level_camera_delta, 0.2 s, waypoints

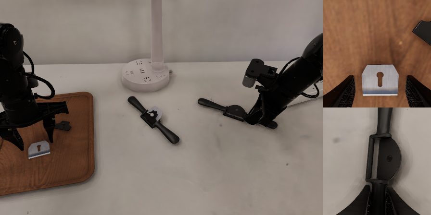R 227 454 510, -38 90 20, 46 0 89, 16. L -275 437 416, -2 100 4, 93 0 37, 54. Camera 468, 0 64 77, 100 0 0

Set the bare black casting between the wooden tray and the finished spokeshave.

R494435498501501500493 L500500499500501500501
